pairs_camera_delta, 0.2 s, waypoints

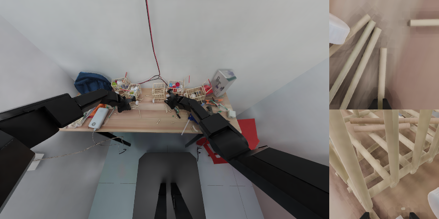R 15 -73 714, -66 -19 72, 62 -69 38, 29. L -262 -6 687, 24 34 91, 30 86 -40, 3. Base. Camera 608, 0 -49 -87

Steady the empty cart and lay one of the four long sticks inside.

R: position x=+0 y=+2 z=+0 rotation rx=-0.2 ry=+0.0 rz=+0.4 grip=-1 | L: position x=+0 y=+0 z=-3 rotation rx=-0.5 ry=-0.1 rz=+0.4 grip=-3 | base forward=+0 left=+0 turn_left=+0.0
